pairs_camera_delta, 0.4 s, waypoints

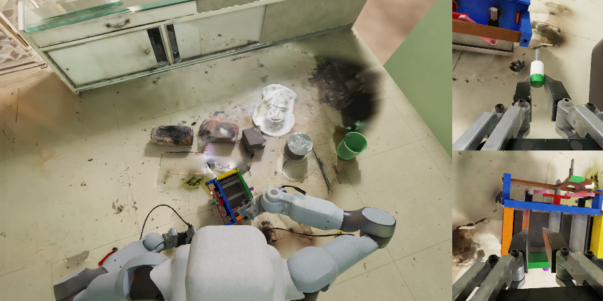R 78 285 1229, -36 30 88, -51 -85 8, 19. L -90 440 1301, 82 5 57, 37 71 -60, 15. Camera 1509, 2 -41 -91

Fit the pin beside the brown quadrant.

R: position x=+0 y=+1 z=-1 rotation rx=-0.1 ry=-0.1 rz=+0.2 grip=+1 | L: position x=+14 y=-7 z=+10 rotation rx=-0.9 ry=-1.1 rz=-6.6 grip=-15
